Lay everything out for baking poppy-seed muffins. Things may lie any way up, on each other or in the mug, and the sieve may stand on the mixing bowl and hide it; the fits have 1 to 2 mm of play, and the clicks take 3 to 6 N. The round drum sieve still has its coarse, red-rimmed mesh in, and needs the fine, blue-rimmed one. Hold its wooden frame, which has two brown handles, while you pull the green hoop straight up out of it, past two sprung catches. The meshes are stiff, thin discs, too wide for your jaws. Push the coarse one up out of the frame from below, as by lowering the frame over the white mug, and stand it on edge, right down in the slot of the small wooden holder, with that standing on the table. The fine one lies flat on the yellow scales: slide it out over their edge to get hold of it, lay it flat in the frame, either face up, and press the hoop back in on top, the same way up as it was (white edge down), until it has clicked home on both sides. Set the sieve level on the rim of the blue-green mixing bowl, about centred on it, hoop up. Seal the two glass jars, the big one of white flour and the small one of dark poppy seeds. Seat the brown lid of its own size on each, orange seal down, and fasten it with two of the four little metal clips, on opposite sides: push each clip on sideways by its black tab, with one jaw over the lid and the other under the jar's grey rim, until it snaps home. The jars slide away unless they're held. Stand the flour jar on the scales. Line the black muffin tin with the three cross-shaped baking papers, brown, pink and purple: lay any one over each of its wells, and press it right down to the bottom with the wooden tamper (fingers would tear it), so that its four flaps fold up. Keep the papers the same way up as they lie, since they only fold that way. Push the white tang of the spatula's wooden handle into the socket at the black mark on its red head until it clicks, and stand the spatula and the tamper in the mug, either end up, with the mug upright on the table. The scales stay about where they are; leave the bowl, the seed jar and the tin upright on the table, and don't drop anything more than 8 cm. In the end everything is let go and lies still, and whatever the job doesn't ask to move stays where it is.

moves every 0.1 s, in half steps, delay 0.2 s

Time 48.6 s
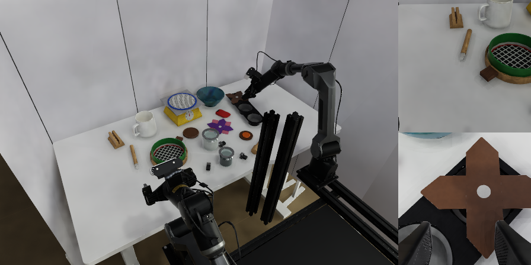C541 R557697540443579524539500592046 L474662379456547576587499550100

R450484426489492488500
R461484442492494490500
R465488438492494490500
R464490433494496487500
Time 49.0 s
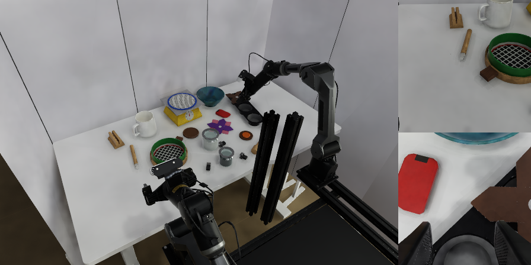C541 R549696531447583518536503593046 L474662379456547576587499550100

R459492425493496484500
R469492440494496487500
R474498439495496485500
R473502434496498483500
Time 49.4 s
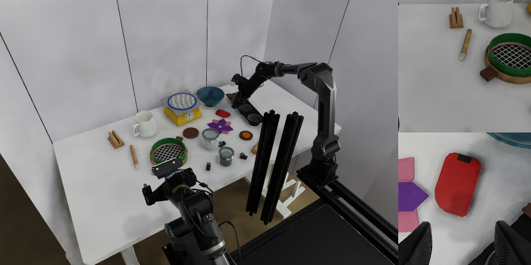C541 R543696520453587512533505594046 L474662379456547576587499550100

R470504427496498481500
R476502440496498483500
R484502450500500486500
R487504457501502487500
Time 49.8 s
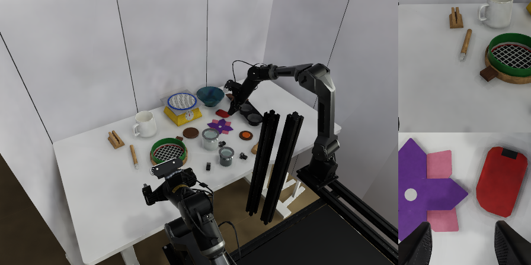C541 R537699508462592508531505595046 L474662379456547576587499550100

R490506463501502487500
R491502466502500489500
R492502471501500491500
R496502476501500491500
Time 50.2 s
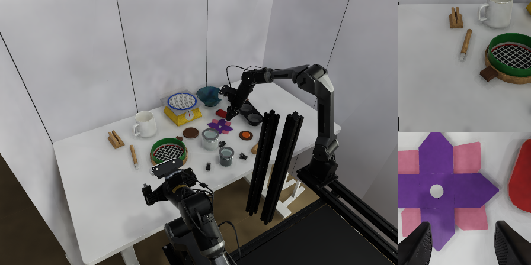C541 R536700503468594508532503595046 L474662379456547576587499550100

R497502479501500491500
R497504482501500491500
R497504482500500493500
R494506482500500493500
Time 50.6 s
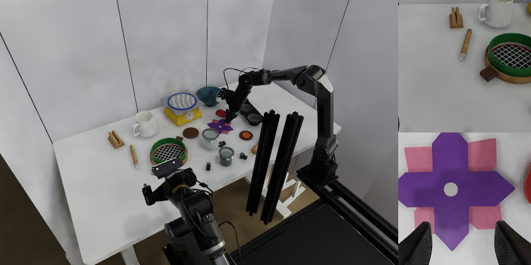C541 R534701499472596509532501595046 L474662379456547576587499550100

R497504486500500493500
R498504492
hold
hold
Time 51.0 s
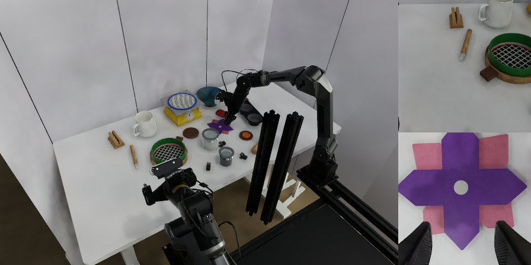C541 R534702497475596508532500595046 L474662379456547576587499550100

R498496499
R498496499
R497496501
R497496501
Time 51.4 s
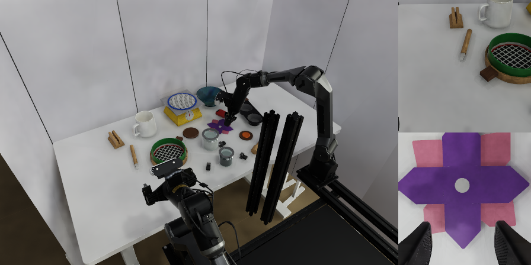C541 R534702497476597508532500595046 L474662379456547576587499550100

hold
hold
hold
hold
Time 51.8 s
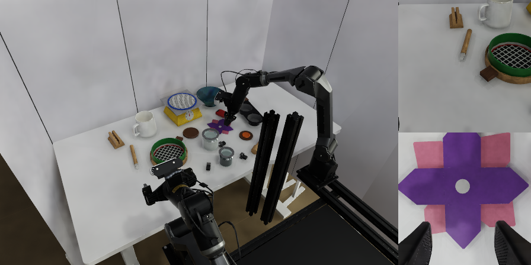C541 R534702497476597508532500595046 L474662379456547576587499550100

R499506502
R496510502
R496512502
R493514503
R491514504
R491514504
R492516505
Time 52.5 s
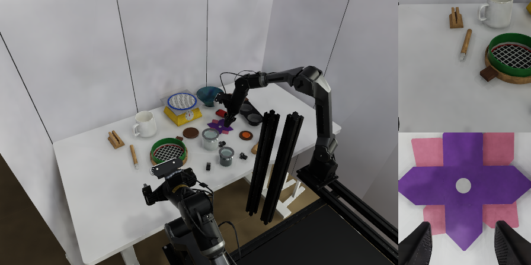C541 R534704496477597508532500595046 L474662379456547576587499550100

R493516503
R493516503
R497518501
R497520501
